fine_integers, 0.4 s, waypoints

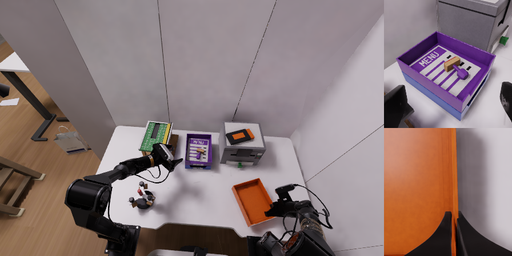R 172 -365 74, 31 13 -94, 36 -93 -1, 3. L 350 118 192, 59 -70 -40, -76 -65 0, 89. Camera -99 12 972, 62 4 -79, 8 -100 2
17173,-36505,7356,-29742,-5523,-5159,290,35042,11758,19201,20834,-9656,13708,8943

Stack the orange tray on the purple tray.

17237,-36600,8913,-29736,-5592,-5150,0,35040,11755,19203,20820,-9679,13715,9023
